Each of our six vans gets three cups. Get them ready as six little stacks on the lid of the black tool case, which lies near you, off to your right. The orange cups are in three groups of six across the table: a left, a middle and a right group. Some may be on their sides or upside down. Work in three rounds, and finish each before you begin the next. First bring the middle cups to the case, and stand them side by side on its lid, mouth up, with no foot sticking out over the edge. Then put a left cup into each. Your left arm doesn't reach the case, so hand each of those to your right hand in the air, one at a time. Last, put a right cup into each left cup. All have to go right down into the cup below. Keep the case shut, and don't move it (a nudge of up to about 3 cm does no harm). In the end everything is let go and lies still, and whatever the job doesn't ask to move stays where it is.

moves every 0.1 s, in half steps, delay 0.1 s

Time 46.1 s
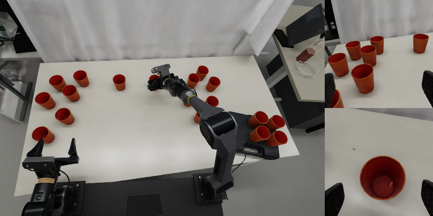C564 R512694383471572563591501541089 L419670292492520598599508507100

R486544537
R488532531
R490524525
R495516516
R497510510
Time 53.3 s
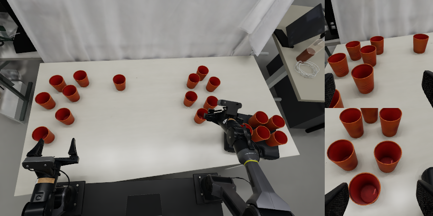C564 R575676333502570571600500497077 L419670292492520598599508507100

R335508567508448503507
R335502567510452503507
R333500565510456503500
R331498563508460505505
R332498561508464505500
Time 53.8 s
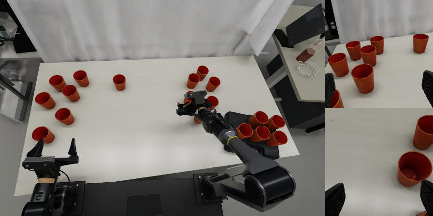C564 R541680346477569569595501532088 L419670292492520598599508507100

R332496559508466505500
R332496557506468504500
R332494557506472504500
R334494555504474502500
R336498553502476502500
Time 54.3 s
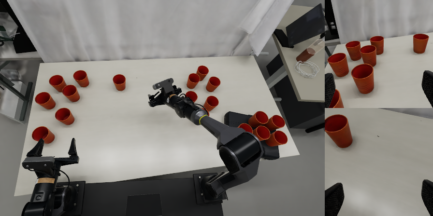C564 R505682359460566564585500553089 L419670292492520598599508507100

R338502553500480502500
R346510556500482502500
R354516556500486502500
R391522549500490502500
R421528543
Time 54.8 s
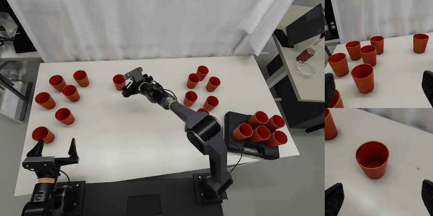C564 R472687372452565559577500564089 L419670292492520598599508507100

R458516525
R481502511
R492490499
R494484498
R494484498
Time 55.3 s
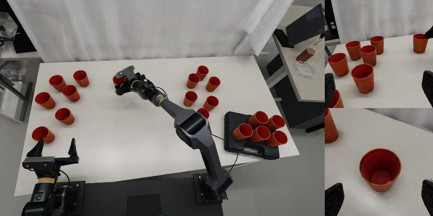C564 R469691375452566558577500564089 L419670292492520598599508507100

R494484498
R496484498
R496488498
R498490498
R498490500
R500492500
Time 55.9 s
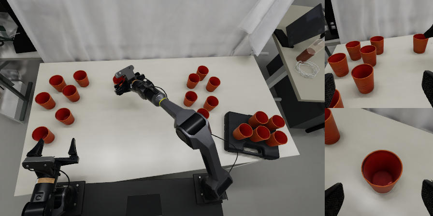C564 R469689375451565558577501564089 L419670292492520598599508507100

hold
hold
hold
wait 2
R489518515
R476536530
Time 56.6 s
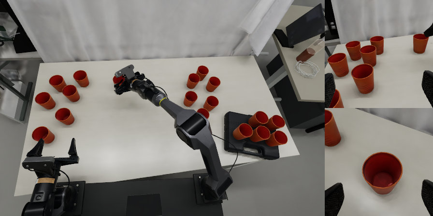C564 R468688375451565558577501564089 L419670292492520598599508507100

R467550540
R469564540
R474560534
R478552529
R482540523
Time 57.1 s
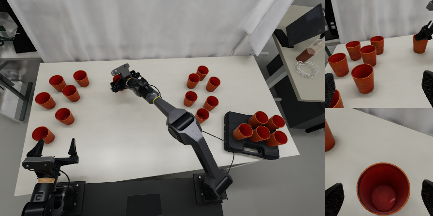C564 R462697383451564558577501564089 L419670292492520598599508507100

R487532519
R493524512
R500518504
R502514502
R502512502
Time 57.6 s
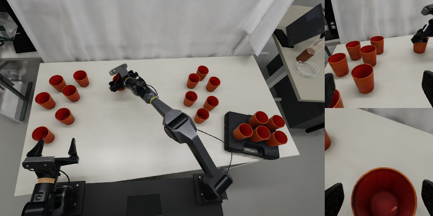C564 R460700385451565558577501564089 L419670292492520598599508507100

R502512500500500498460
R502512500500500498460
R502512500498500498460
R502510500498500500460
R502510500498500500460
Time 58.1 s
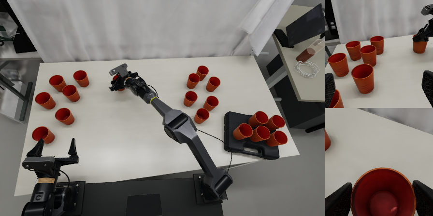C564 R460700385451564558577501564067 L419670292492520598599508507100

R502510500498500498460
R511480491 L506480504506502494500
R521450481 L511460509511502489500
R564428468498504500490 L519424521516504475500
R599408460502510502490 L524392534520506463500
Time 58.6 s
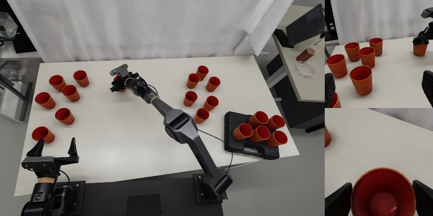C564 R463699381453568555577501564067 L421666293494518598600502505100

R631404465508514505490 L519380549521504453495
R648410474510518507490 L512380563522502447495
R658426474510522507490 L505398573518498441494
R660438473510522505490 L501410578516496439500
R658446470510524505490 L495434580514492439495
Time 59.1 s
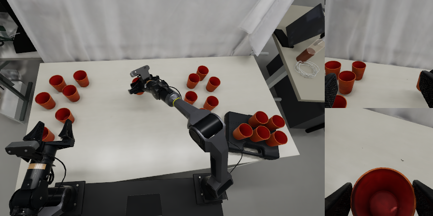C564 R494686372460569561584502554067 L423645305499507600595468503092

R658450470510526503490 L491450580512490439500
R660452471508528503490 L481474575508480442495
R662454471508528503490 L475490571504472444500
R662454469508530503490 L466524558493462455495
R660456469510532503490 L459552547485454461500
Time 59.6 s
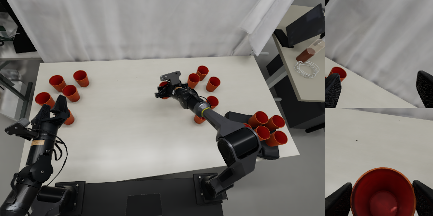C564 R528681364473568568593501536067 L420641319489506599572432512085

R661456465508536503490 L462586522474454476500
R661458465508538503490 L468610502467454486500
R661460461508540501490 L471622482460462499500
R663466457506540498490 L472630470455468509500
R664472451504544500490 L471632460451474521500
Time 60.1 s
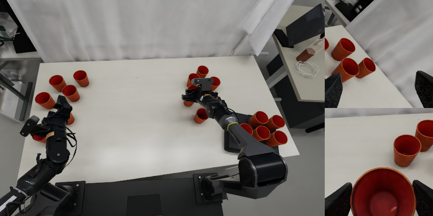C564 R562674357493566575600502508067 L414662320463530588556432547083

R664476447502544498490 L469628454450478527500
R662478445502548500490 L465622448450480531500
R660480442502548498490 L460616443448482531500
R658484438502550498490 L454604441450484531500
R661486437502550498490 L448598436450486533500
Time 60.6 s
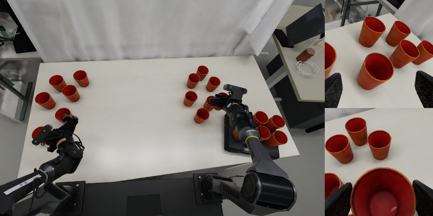C564 R600671344522566572595502470067 L406690309443551565558469576083

R653500436502548498490 L444584436452486531500
R642510439502546498490 L440574438456484527500
R593532460502530498490 L445556450469486520500
R551550481504516498490 L452544461477488513500
R520536495504504498490 L469524478487492507500
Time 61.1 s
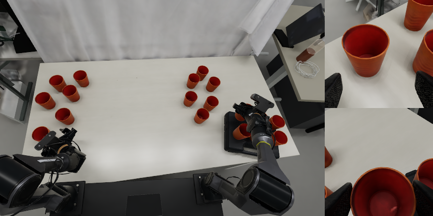C564 R622677335538567564585502447067 L397702299431555547554496584083

R510514501 L485512489494496504500
R508494503504500496490 L492508493
R506490502 L494506496
R506492502 L496506496
R506492502 L496506494
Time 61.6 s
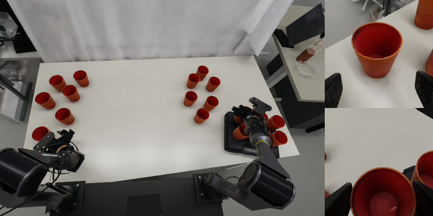C564 R622679335538567564585501447067 L395703298430555545552498585083

R504492502 L496504496
R502494502 L498502496
R502496500
hold
hold
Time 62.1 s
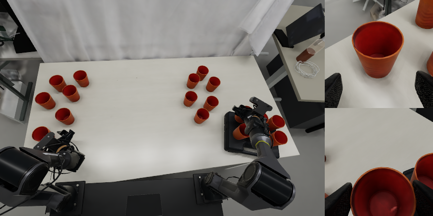C564 R623679335539566564585501447067 L395703298429555544552499585083

hold
hold
R500518502
R498536502498500502490
R498544500
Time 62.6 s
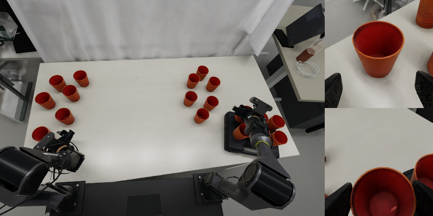C564 R623680335539565565585501447067 L395704298429555544552499585083

R498544500
R500528500
R500516500
R500510500498500500514
R498508498498500500510
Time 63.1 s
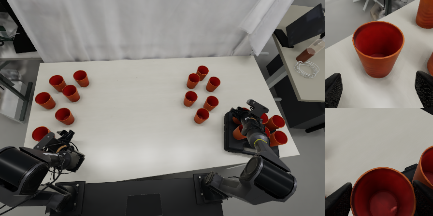C564 R623685335539566564585501447068 L395704298429555544552499585083

R498510498498500502507
R498510498
R498510498
R498508498
R498504498
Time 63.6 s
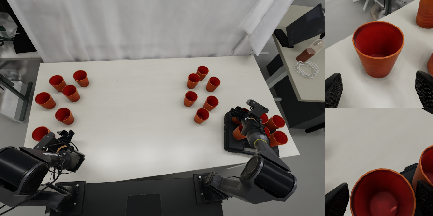C564 R623685335539566564585502447077 L395704298429555544552499585083

hold
hold
hold
L481514511
L464528522
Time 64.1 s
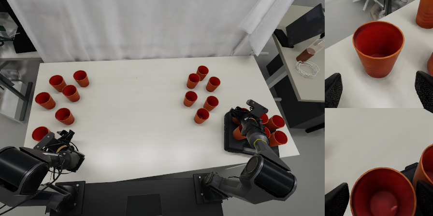C564 R623685335539566564585502447077 L394704298429555543552499586083

L456536529
L458538535500504500500
L462532536
L467524538504504500500
L476516536506504500500
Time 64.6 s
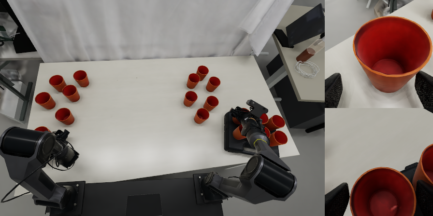C564 R623686335539567564585502447077 L385712301429557541551503586083

L480510531506504500500
L488504523506502500500
L495498520506502500500
L499496516506502500460
L499496514506500502460
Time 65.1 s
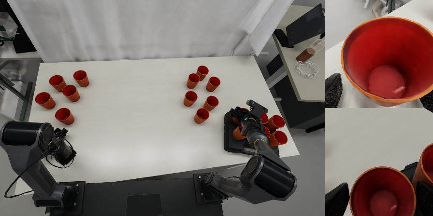C564 R623686335538567564585502447077 L383714303429557542553502585068

L499496514504500502460
L499496514504500500460
L499496510502500500460
L500498506502500500460
R500468502500498498500 L502468504
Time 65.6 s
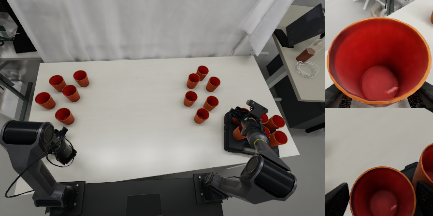C564 R623686335538567564585502447077 L383714305429556543553500585058

R500436502 L502438502
R501400516506486476500 L523400522498516506490
R500380530513472457500 L544380539495532510490
R491384540516462443500 L572380563495550518490
R481390547516458437500 L591388576496562524490
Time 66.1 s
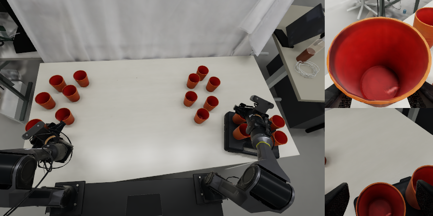C564 R623671337541559569589489456077 L387694311432550554563502578058

R467392550520456435500 L605402581498568530490
R459394549522456435500 L611410582500570532490
R443396544522454435500 L615416578502570534490
R431404540522452437500 L621416578504572536490
R418412531522448441505 L627418573507572539490
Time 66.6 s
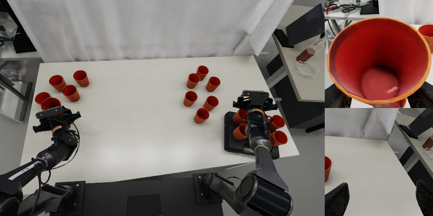C564 R615653345537533587587454481077 L408675328455537581589519541058

R408418526522446443505 L632418567509572541490
R397426519520444447506 L638422559513570541490
R387432513520444447500 L641424553515568543490
R380440502519444449505 L645430546519566543490
R374448494521444451500 L648438540519566545490
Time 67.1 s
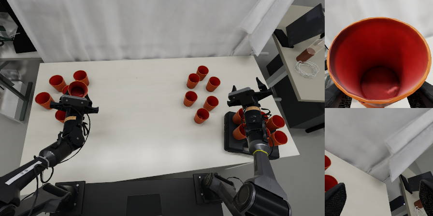C564 R596640349510513599566425503085 L435659341489520597590543501058

R371458483519442451500 L652450532521564545490
R367466475519440451500 L655456526523562546490
R366476463519440453500 L659462521527560546490
R365484455517438453500 L659464517529560544490
R367494443517438455500 L664468511535558542490
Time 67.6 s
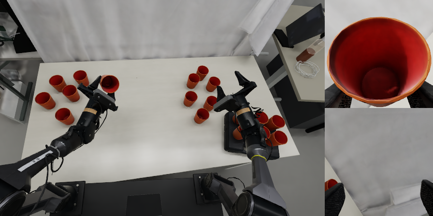C564 R571635344472504596533407514087 L466651348528508596565572475058

R370502433515436457500 L666470507539556541490
R375514422513436459500 L672474501542554539490
R379522414513436459500 L675478498544552539490
R379532418511438463500 L673484495546548537490
R381538424508438464500 L667488493544544533490
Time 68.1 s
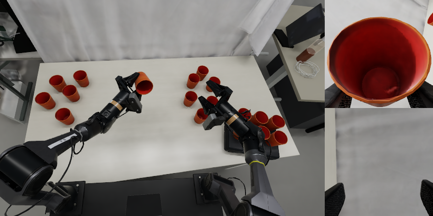C564 R547639329436511576497401512087 L501649350562498578531592478058

R398530461506456476500 L637492491536536526490
R418522495505474486500 L611492491531528518490
R453510511502490496500 L565492494519516509490
R483500517 L532492494510508505490
R495490512 L512488495504504500490
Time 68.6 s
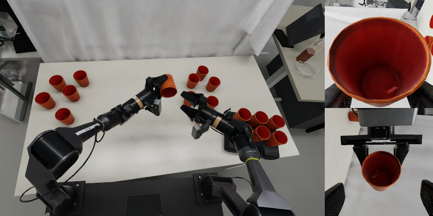C564 R532645324423519561482402509087 L521650350576495565515598490058

R495488508 L506488494
R498488506 L506490496
R498490506 L504490496
R500492506 L504490496
R500496504 L504494496
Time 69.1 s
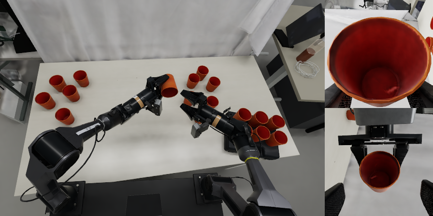C564 R532644325423518562484402508087 L522649349576494565515598491058

L502494496
L500496498
hold
hold
R483506517498496500500
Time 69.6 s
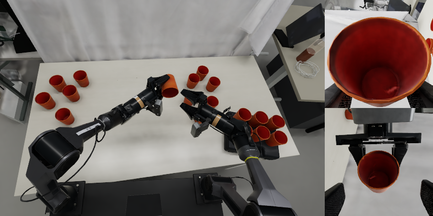C564 R532644325423517562484402508087 L522649349576494564516598491058

R466514532496492500500
R455516541494492500500
R453514541494492500500
R456512535
R460508529
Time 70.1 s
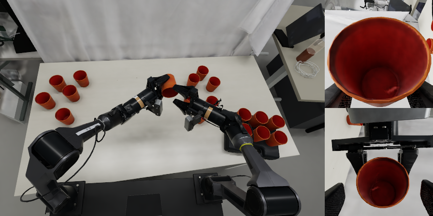C564 R523647332420520557483402511087 L522648349576494564516598491058

R470506522
R479504517
R487502509
R494500504
R498498502502500500460
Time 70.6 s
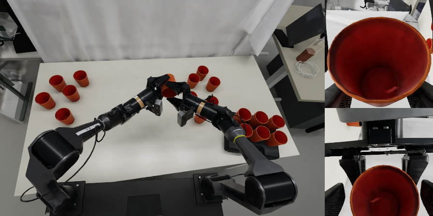C564 R518648335420520557483402511087 L522648349576494564516598491058

R500498500500500500460
R500498500500500500460
R500500498500500500460
R500500498500500500460
R500500498500500500460
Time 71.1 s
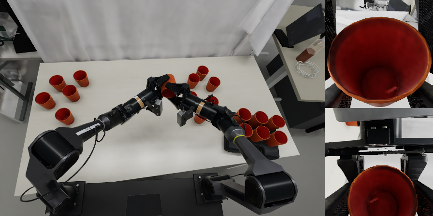C564 R518648336420520557483402511067 L522649349576494564516598491058

L500500500500500500524
L500498500500500500524
L500500500500500500519
hold
hold
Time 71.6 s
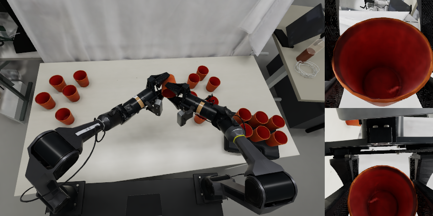C564 R518648336420520557483402511067 L522648349576494564516598491081

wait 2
R534494500498512504490 L483504487
R568488501495526508490 L466508472
R616478504491546513490 L430514473490492497500
R646474508489560517490 L399520483480486495500
R658472508486568523490 L375524508469476490500
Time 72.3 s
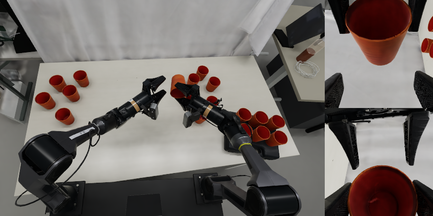C564 R533645336432518572492402517066 L514649344575496566517598487081

R656476506486570525490 L366526523461470485500
R650480504486570527490 L364532529457466483500
R646482502486570527490 L362540529453464483500
R640486501488570529490 L362546521451462481500
R638490499488570531490 L363550513451460479500
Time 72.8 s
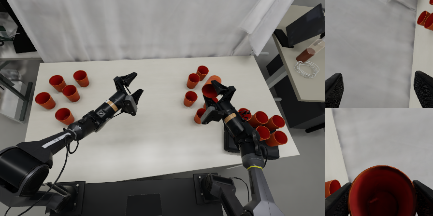C564 R563639337472516595521405522066 L486652349559507581533589469081

R636496497492570534490 L364552503453460477500
R637496495495572538490 L364554495454460475500
R635498491495572538490 L369558485456458473500
R633500489493570540490 L373560478458458471500
R633502487495568542490 L378564470460458471500
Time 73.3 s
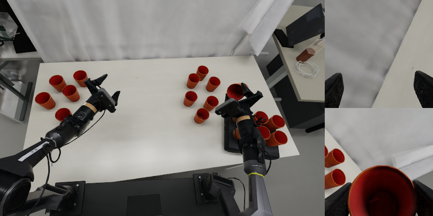C564 R590639337515520597552415510066 L459660348537522590559570459081

R631502487497566542490 L380564464460456469500
R629510489497564544490 L385566456462456469500
R627514486497562546490 L389568451464454468500
R627518484499562548490 L396572443466454468500
R625520482501560548490 L400574437468454466500
